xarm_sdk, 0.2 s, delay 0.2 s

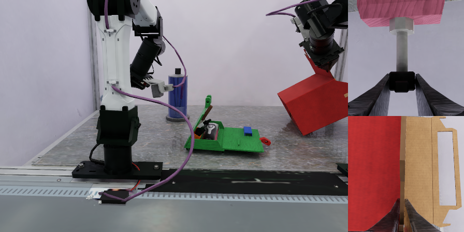R 304 -289 231, 80 -43 -41, -17 -83 54, 2. L 302 377 156, 11 49 -87, -98 22 0, 22. Camera -551 157 300, 96 4 -26, 4 -100 0
right.set_servo_cartesian([303.8, -289.3, 231.4, 127.5, -47.4, 32.6])
right.set_gripper_position(24)
left.set_servo_cartesian([301.8, 377.3, 156.5, 179.9, 30.0, -102.7])
left.set_gripper_position(214)

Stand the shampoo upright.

right.set_servo_cartesian([306.6, -303.5, 248.4, 114.1, -39.4, 39.5])
right.set_gripper_position(0)
left.set_servo_cartesian([302.0, 377.3, 154.4, 180.2, 30.0, -102.6])
left.set_gripper_position(0)
